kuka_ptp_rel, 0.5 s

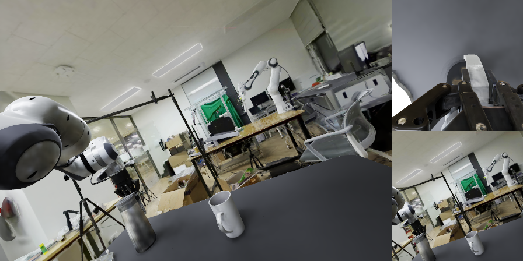R joints 4 69 46 -52 -48 115 -152, 745 352 200, 15 4 -99, 22 -98 0, 25. Camera 204 -303 375, 94 34 0, 31 -84 -44

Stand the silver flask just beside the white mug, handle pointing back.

PTP_REL {A1 -0.03, A2 0.10, A3 0.14, A4 0.09, A5 -0.15, A6 0.00, A7 0.03}
GRIP(0.4)
